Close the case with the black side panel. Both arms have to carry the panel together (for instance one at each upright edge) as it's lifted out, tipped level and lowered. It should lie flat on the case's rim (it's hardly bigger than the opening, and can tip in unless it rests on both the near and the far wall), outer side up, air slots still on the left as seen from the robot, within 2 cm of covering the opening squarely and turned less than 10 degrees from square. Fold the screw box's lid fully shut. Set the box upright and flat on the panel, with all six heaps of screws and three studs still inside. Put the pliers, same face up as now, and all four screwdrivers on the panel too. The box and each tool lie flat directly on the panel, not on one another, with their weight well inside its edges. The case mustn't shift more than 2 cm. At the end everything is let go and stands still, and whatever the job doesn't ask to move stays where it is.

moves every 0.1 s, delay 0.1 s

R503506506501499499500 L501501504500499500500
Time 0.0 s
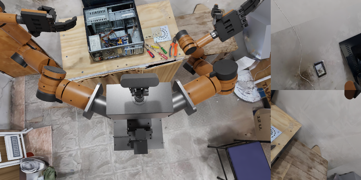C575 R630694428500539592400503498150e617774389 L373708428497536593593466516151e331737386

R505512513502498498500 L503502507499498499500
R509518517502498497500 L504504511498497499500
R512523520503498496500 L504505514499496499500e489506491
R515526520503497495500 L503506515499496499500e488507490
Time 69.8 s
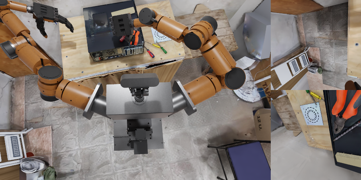C575 R483754433539579548577501436043e574675366 L350753428474581448552557563151e333721387

R521500495500511505500
R514501496499508503500
R511502497499506503500
R510502498500505503500e532501536
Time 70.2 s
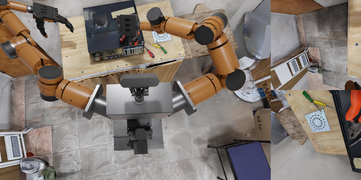C575 R492754432541580543566506426043e584667369 L350753428474581448552557563151e333721387

R510503496499506503500
R508504495498506504500
R508503497501505504500
R506499498501505505500e513508516
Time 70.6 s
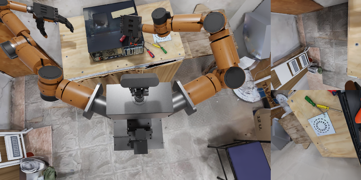C575 R497756431542582539559508420043e596670384 L350753428474581448552557563151e333721387

R508502497500505503500e504500501
R510502499501505502500
R512504498500507503500
R514505498501509503500e498497496
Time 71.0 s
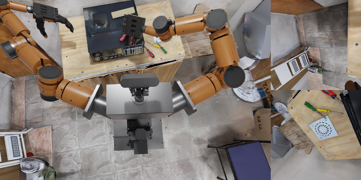C575 R501756431541584535551511415043e599672388 L350753428474581448552557563151e333721387

R516505497501510504500e495494491
R518505497502510504500
R517506497501510504500
R516507497501510504500e489494488
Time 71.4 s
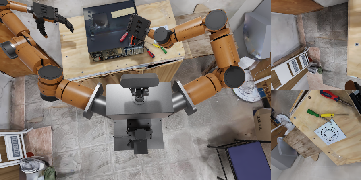C575 R508758430540587529535515408043e598671386 L350753428474581448552557563151e333721387

R516507497501510504500e484492483
R517505498502510504500
R519507497501512505500
R520509496501514505500e482499486
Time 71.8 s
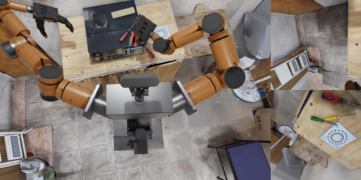C575 R516761429538590523517518403043e593670382 L350753428474581448552557563151e333721387

R521509496501514506500e478499481
R521507497502514506500
R522509497502515505500
R523511496501515506500
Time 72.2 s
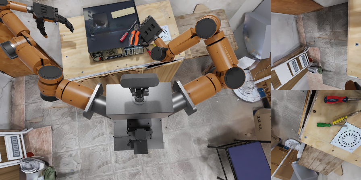C575 R527765428532593516489520403043e584672377 L350753428474581448552557563151e333721387

R523511496501515507500e483509494
R523512495501515506500e484511495
R524511496501516506500
R524513496501516506500
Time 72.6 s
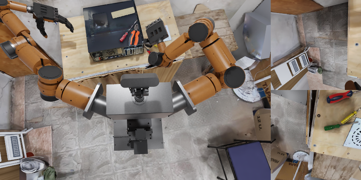C575 R537769427526596510466519408043e578676375 L350753428474581448552557563151e333721387

R524514496501515506500
R525514496501515506500
R526516496501516506500e497524516
R526518496501516507500e499526519
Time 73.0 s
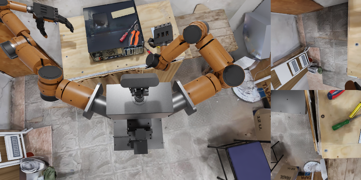C575 R549776426516598506439515422043e574686379 L350753428474581448552557563151e333721387

R526522495500516507500
R526524496500515506500
R521531497501512505500
R516536498500510504500
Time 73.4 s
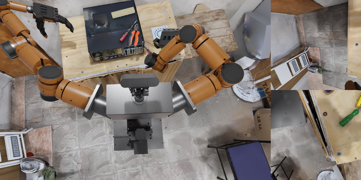C575 R560787425506600505422508438043e573698385 L350753428474581448552557563151e333721387

R509533498499505501500
R503527499
R501515499
R501504499
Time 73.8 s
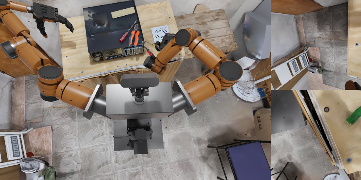C575 R562797425505600504419507441043e571708387 L350753428474581448552557563151e333721387

hold
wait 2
R500506501
R500512501
R501513500
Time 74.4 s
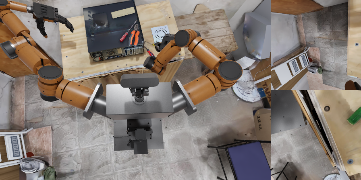C575 R562800425506600504419507441043e570710387 L350753428474581448552557563151e333721387

R501512500
R501513501
R501514501
R500514500
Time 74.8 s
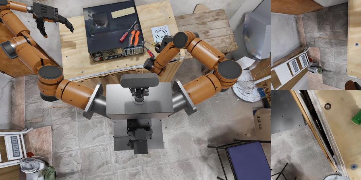C575 R563805426506600504419507441043e569715387 L350753428474581448552557563151e333721387

R500514500e502517504
R501510500e503514505
R501511499
R500513500
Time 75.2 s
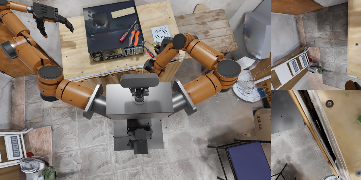C575 R563811426506600504419507441043e570721388 L350753428474581448552557563151e333721387

R500511500
R500507500
R500505500
R501503500500499500493
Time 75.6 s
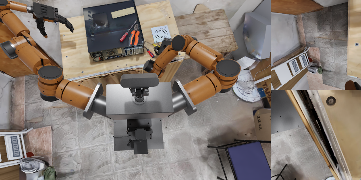C575 R563815426506600504419507442043e570725388 L350753428474581448552557563151e333721387

R501501500500499500493e505505504
R502501501500500500493e505505505
R503503501500501501493
R502501501500500500491
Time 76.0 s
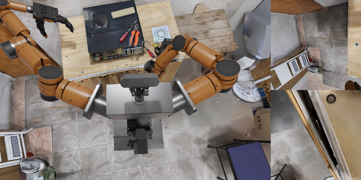C575 R563815426505600504420507441029e571726389 L350753428474581448552557563151e333721387

R501500501500500500492
R500499501500500500494
R501498500500500500495
R500493500500500500493
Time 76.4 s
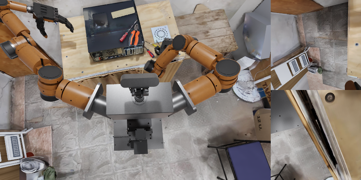C575 R564815426505600504420507441015e571725390 L350753428474581448552557563151e333721387

R500489500500500500495
R500479501
R500471501
R500482501
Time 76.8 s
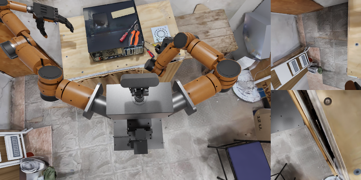C575 R564808426505600504420507441008e572720390 L350753428474581448552557563151e333721387

R500496501
hold
hold
R498498515496496501500
R496497530493492502500
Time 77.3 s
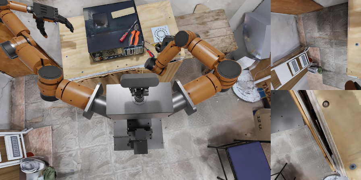C575 R563806428505600502421505439009e574715391 L350753428474581448552557563151e333721387

R499489535491490501500
R501485535489488499500
R504479530490488499500
R508476524490488498500
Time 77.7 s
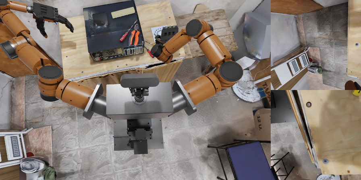C575 R562800443508599485435494425009e590697398 L350753428474581448552557563151e333721387

R511473517491488496500e538453494
R514470511491488496500e537454488
R516468505491487495500
R518467500492488495500
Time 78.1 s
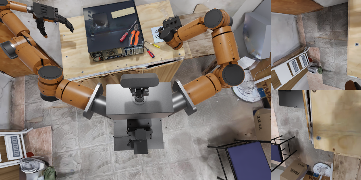C575 R567790447519595475449488415009e607680397 L350753428474581448552557563151e333721387

R517467495492488496500
R516468492493488496500
R513470490494489497500e535477478
R510473488494490498500e531481478
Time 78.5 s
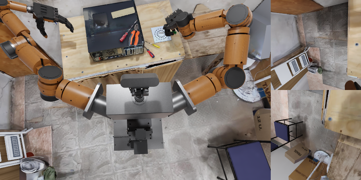C575 R575775444535588468468479408009e628667390 L350753428474581448552557563151e333721387

R507475488495491498500
R502477488495491499500
R496479488495491500500
R492480488494492501500
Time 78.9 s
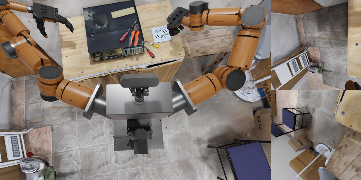C575 R577765438544584468482473405009e640663384 L350753428474581448552557563151e333721387

R484481488494492502500
R476482489494492504500
R465483494494490507500
R455484498495490510500
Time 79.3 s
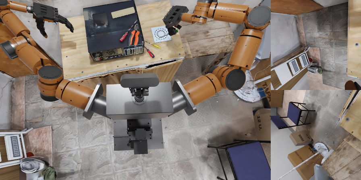C575 R568758433545583467495465406009e645665385 L350753428474581448552557563151e333721387

R452487503497492511500e488505510
R451490507499493511500e483502508
R452492510502494511500
R451493511502495512500
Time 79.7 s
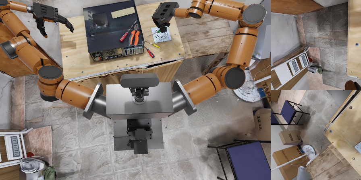C575 R547752434535589469514463408009e640668390 L350753428474581448552557563151e333721387

R451495510503494512500
R450497509504494512500
R450499505503494511500e474506508
R450500502503493511500
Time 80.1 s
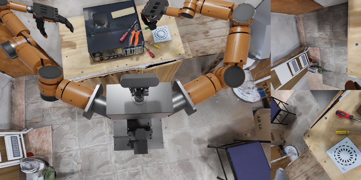C575 R524749438519595476529471409009e631672395 L350753428474581448552557563151e333721387

R450503499503494511500
R450506495503494510500
R451510493503494507500
R451513492503494506500e463516505
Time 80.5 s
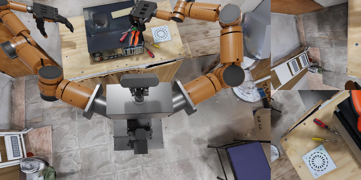C575 R501750436505598481542481411009e617676397 L350753428474581448552557563151e333721387

R451515492504496505500
R452518493504499504500
R453518496506501502500
R454518499508502501500e451519487
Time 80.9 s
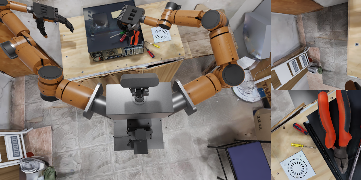C575 R480756433498599488546490412009e597682394 L350753428474581448552557563151e333721387

R458513500508503500500e456519484
R462510499507504500500
R465504498508504500500
R468500496507505499500
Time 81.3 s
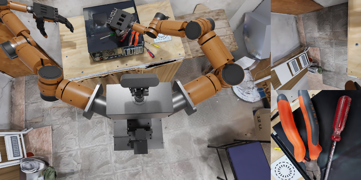C575 R460761433497600502540504408009e577691385 L350753428474581448552557563151e333721387

R480509496504503500500
R492520496
R498519499e499515508
R499513499e502512509
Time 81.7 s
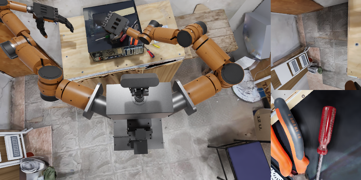C575 R455766432497600507537507408009e570696381 L350753428474581448552557563151e333721387

R500508499
R500505500
R500502501500500499518
R500500500501500499518
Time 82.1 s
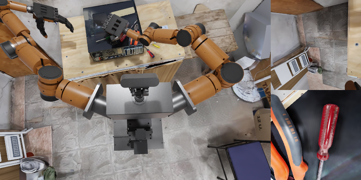C575 R455769432497600506537507407015e570699383 L350753428474581448552557563151e333721387

R500498498501500500520
R501498497500500500515e505500506
R501494498e506499507
R500491499
